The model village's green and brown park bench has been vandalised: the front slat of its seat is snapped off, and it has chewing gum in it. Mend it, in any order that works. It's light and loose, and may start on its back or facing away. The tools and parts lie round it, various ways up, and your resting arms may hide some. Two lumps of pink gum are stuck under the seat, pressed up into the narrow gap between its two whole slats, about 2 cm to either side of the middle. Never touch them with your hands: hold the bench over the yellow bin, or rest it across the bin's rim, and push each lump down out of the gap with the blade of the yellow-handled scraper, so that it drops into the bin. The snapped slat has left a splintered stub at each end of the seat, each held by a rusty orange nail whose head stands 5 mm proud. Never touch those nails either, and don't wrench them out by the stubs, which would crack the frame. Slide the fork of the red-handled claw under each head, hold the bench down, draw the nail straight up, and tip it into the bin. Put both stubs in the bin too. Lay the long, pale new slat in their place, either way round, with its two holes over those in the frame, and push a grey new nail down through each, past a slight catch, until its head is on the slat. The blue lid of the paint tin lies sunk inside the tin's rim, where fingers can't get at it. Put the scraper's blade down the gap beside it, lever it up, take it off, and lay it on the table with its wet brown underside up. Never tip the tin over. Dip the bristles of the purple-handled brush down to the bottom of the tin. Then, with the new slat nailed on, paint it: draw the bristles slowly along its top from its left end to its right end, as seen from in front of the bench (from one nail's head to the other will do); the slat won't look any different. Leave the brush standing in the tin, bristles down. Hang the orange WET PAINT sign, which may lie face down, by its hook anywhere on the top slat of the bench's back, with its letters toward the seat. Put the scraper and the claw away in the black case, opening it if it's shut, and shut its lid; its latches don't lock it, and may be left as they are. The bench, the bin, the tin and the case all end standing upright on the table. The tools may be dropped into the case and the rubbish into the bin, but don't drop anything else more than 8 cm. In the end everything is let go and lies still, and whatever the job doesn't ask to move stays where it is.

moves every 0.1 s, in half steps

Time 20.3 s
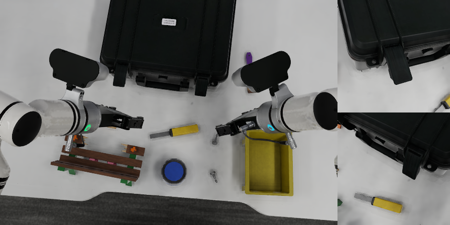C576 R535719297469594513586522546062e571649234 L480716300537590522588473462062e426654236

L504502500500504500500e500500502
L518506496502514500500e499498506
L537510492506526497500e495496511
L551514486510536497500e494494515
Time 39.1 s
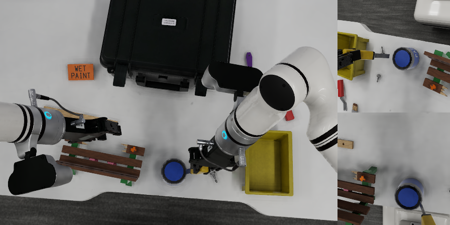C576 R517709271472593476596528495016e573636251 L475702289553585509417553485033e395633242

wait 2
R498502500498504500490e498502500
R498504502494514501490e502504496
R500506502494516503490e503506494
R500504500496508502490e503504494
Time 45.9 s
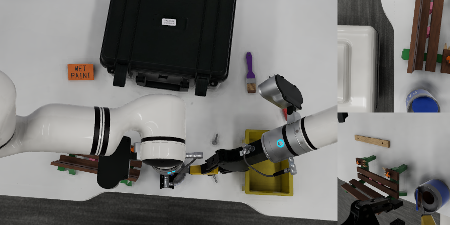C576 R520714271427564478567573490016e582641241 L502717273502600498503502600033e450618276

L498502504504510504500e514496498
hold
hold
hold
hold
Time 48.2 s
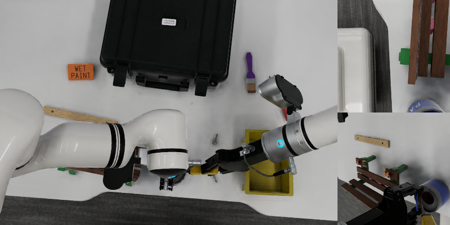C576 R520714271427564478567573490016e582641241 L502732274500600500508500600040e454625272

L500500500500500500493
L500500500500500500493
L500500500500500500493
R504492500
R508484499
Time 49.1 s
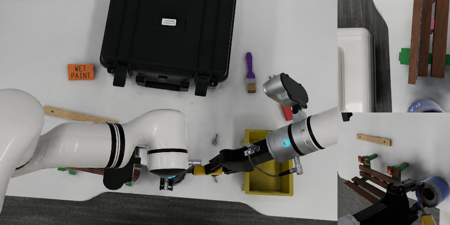C576 R522711271427565478568573490016e584640239 L502732274500600500508500600040e454625272

R504488502
R502490502 L500488500
R502486502 L500476500
R502488502 L498478502
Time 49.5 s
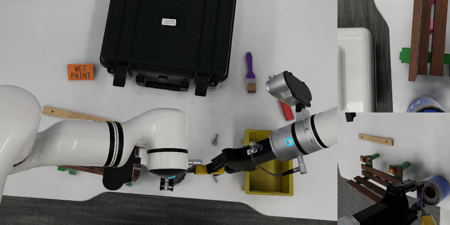C576 R522708271427565478568573490016e585640239 L502729273501600500508500600040e454624272

R502494502 L498488502
R500496500 L498492502
L498492502
L498492502
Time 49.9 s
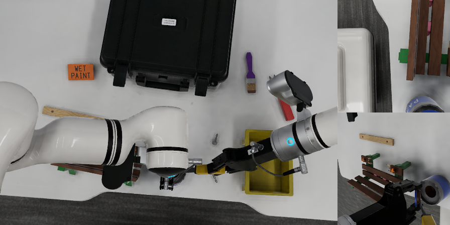C576 R522708271427565478568573490016e586640239 L502728274501600500508500600040e453623273

L500492500
R500496502 L500494500
R500496500 L498494502
L498492502
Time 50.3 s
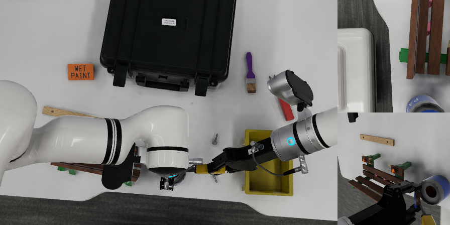C576 R522707271427564478567573490016e586640238 L502727274500600500508500600040e453622273

R500498500 L498492502
L498494500
R500496500 L498494502
L498492502
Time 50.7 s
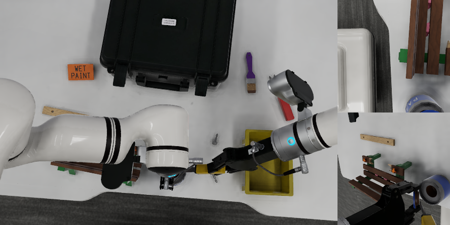C576 R522707271427564478567573490016e586640238 L502726274500600500508500600040e453622274

L498494502
hold
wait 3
L500500502498498498490e492500501
L503502510497488488490e468504504
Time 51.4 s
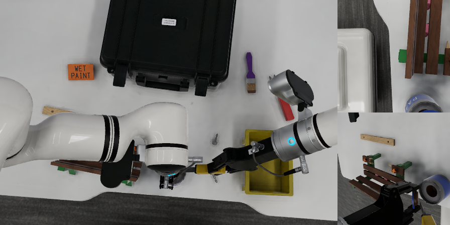C576 R522707271427564478567573490016e586640238 L502725274502600499506500600040e450621274

L503506524493474475490e430510506
L494506539492464465490e395514500
L480502553493454458490e372514488
L460496561497450456490e358512472
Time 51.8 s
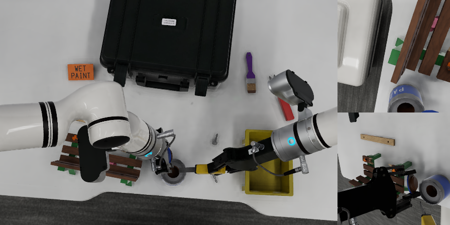C576 R522707271427564478567573490016e586640238 L500725283528596499480507598040e430623272

L435488568500446460490e352506452
L413482566504446463490e356498436
L398476558506448467490e367488422
L390474544509454473490e386480418
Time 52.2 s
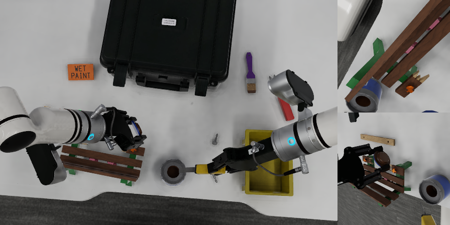C576 R522707271427564478567573490016e586640238 L483721295549585517449513585040e403622261

L399472531510462481490e411476425
L417476517507472487490e437478439
L451484510505484493490e464486462
L480494504502492498490e486494485
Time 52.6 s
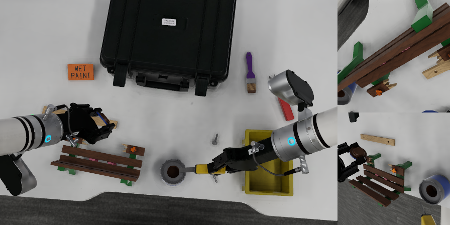C576 R522707271427564478567573490016e586640238 L469717299551581529436514575040e391619250

hold
hold
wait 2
L497500508504498498490e500502496
L493506529509490493490e498518484
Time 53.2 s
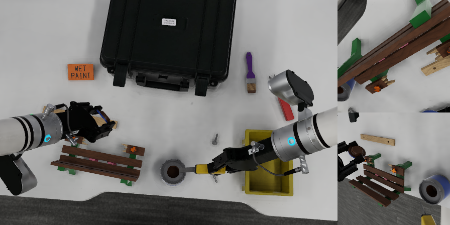C576 R522707271427564478567573490016e586640238 L469717301552579532435513574040e391620248

L479514551517480490490e500538464
L467518564523472485490e502556443
L445522563529468487490e506564427
L421526549529462487490e512566412
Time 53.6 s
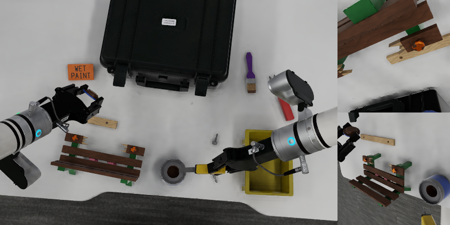C576 R522707271427564478567573490016e586640238 L462719313551568552423508564040e391629239

L408532522527464491490e519562403
L399536495523462491490e529558398
L405540462522470498490e535550398
L415540443514474498490e538538405
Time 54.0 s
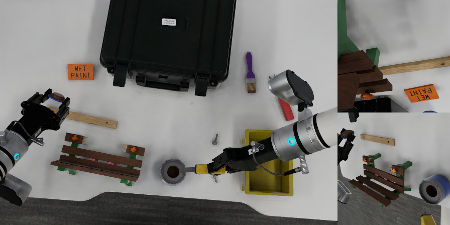C576 R522707271427564478567573490016e586640238 L440726312537553576409502542040e397641218

L434534435510478501490e537528419
L455528441506484501490e532518440
L475518458502490498490e520510464
L492506483e508504485
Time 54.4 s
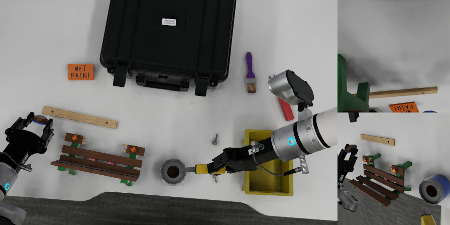C576 R522707271427564478567573490016e586640238 L432731302529550582406500534040e402644207

hold
hold
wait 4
L498506500e502504504
L498520502e512510515
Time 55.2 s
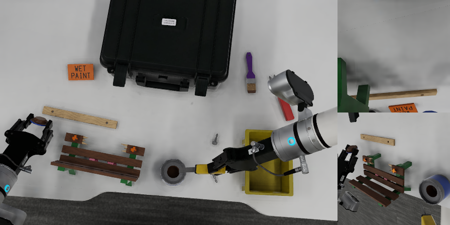C576 R522707271427564478567573490016e586640238 L431732302529550582406500533040e403645207

L500534504e519520528
L504538504e526522533
L506534501e526520531
L508522501e519514522
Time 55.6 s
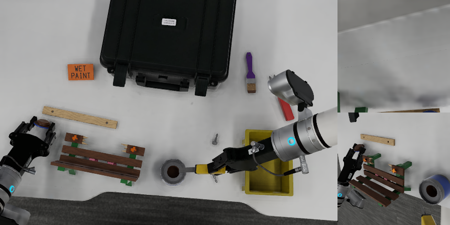C576 R522707271427564478567573490016e586640238 L432739302529550582406500533040e407649212

L506508501e507506509
hold
hold
hold
hold
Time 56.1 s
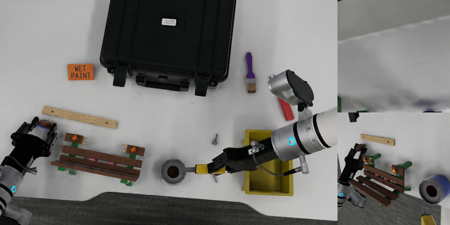C576 R522707271427564478567573490016e586640238 L432740302529550582406500533040e408649213

L500498502500500500515
L500498500500500500515
L498500500500500500512
L496502498
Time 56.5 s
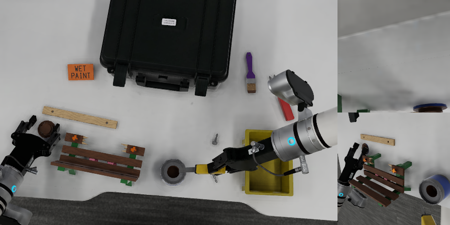C576 R522707271427564478567573490016e586640238 L432740302529550582406500534054e408649213

hold
hold
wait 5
L500488496
L497478494
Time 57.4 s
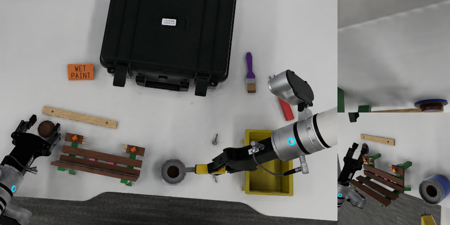C576 R522707271427564478567573490016e586640238 L433738302530549582406500534054e407649212

L493484493
L493484493
L495478492
L493482493
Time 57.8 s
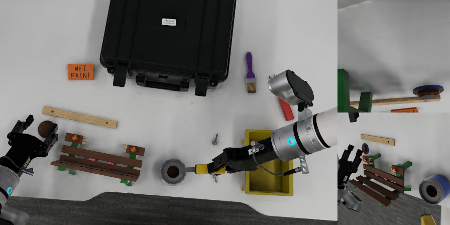C576 R522707271427564478567573490016e586640238 L432734301530549582406501534054e404646208

L493494495
L496502498
L496502500
hold
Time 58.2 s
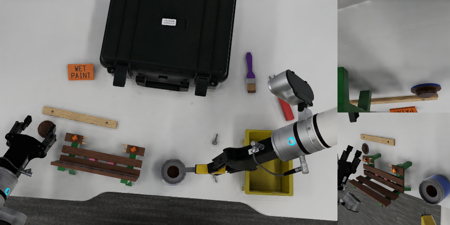C576 R522707271427564478567573490016e586640238 L432733300530549582406500534054e403645207

hold
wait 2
L502496504502502502500e498500500
L507482511506510503500e495496507
L517462522513518505500e488494515
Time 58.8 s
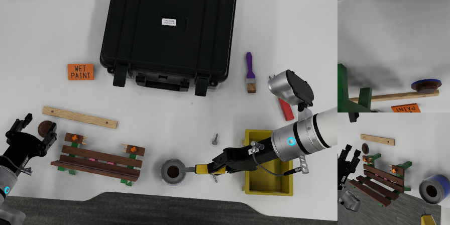C576 R522707271427564478567573490016e586640238 L432732301531549582407499536054e403645207

L524446532521528508500e482490522
L538434530525536509500e479488530
L547430523525544511500e474482535
L555430510523552511500e472480539
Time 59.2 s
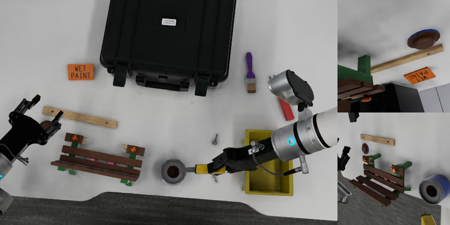C576 R522707271427564478567573490016e586640238 L441718307552537577421485560054e398642214

L560434493522558514500e473476543
L557444473520562514500e473474545
L549458454514564515500e475472547
L535472438506564517500e477468547
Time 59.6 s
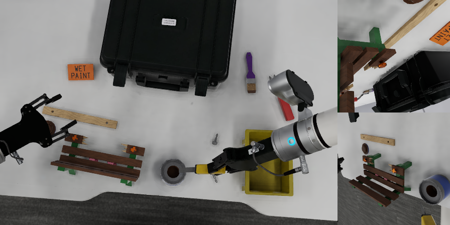C576 R522707271427564478567573490016e586640238 L452707300577536552456471585054e393637223

L518486428500562520500e477466545
L499496422496558521500e481466544
L479502422492552521500e484468540
L466506427491546523500e488468536
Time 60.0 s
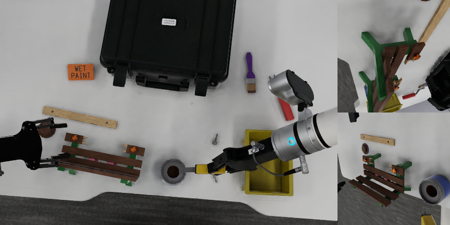C576 R522707271427564478567573490016e586640238 L451707284585549518497471596054e389630232

L459506438488538521500e489472529
L458504450490530519500e493476525
L464502464492520515500e494482517
L477502478495512509500e497490510
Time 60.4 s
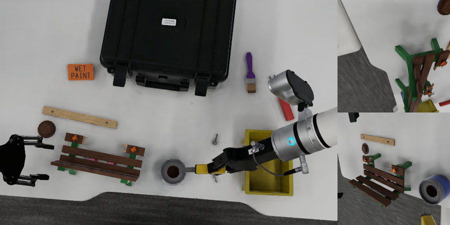C576 R522707271427564478567573490016e586640238 L444707275581559499517478596054e388626236

L491500491498506502500e501496506
L498500496
L500500496
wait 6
L506518503e509512505
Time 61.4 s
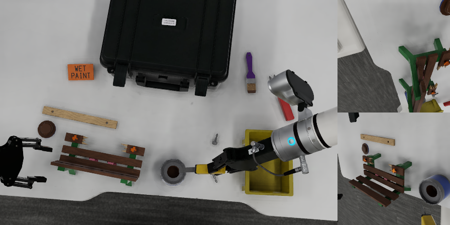C576 R522707271427564478567573490016e586640238 L443708275580560498519478596054e389626237

L525556505e534538518
L546586499e555558528
L545574493e551548523
L524534495e523522509
